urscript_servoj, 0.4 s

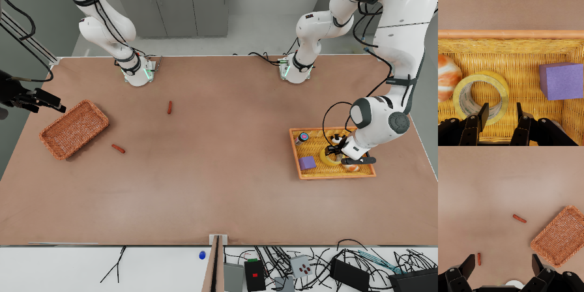R joints 1 0 -1 -88 2 84 1, 532 -519 467, -8 3 -100, -3 -100 -2, 89. L joints 4 19 1 -121 0 140 5, 571 591 101, -1 0 -100, 3 -100 0, 45. Camera 822 25 938, -33 -1 -94, 0 100 -1
servoj([0.0102, 0.0017, -0.0187, -1.5379, 0.0293, 1.4690, 0.0238]) # right
rq_move(2) # right
servoj([0.0630, 0.3236, 0.0247, -2.1165, -0.0082, 2.4399, 0.0793]) # left
rq_move(125) # left

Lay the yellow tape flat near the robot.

servoj([0.0682, 0.3209, 0.0249, -2.1228, -0.0137, 2.4506, 0.0923]) # left
rq_move(126) # left
